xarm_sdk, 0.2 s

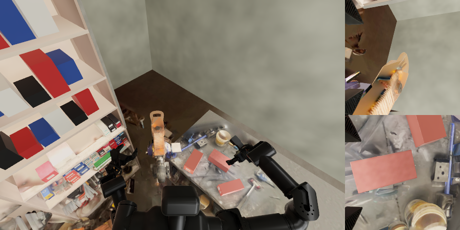R 452 -380 169, 28 17 -94, 66 -74 6, 103. L 477 350 206, 93 -22 -29, -23 -97 0, 103. Camera -62 17 1206, 65 4 -76, 7 -100 1
right.set_servo_cartesian([451.5, -380.3, 169.1, 176.5, -18.8, 42.9])
right.set_gripper_position(850)
left.set_servo_cartesian([477.1, 350.4, 205.6, -179.3, -72.9, -14.1])
left.set_gripper_position(850)

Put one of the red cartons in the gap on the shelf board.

right.set_servo_cartesian([468.4, -363.1, 149.3, 177.0, -9.3, 46.2])
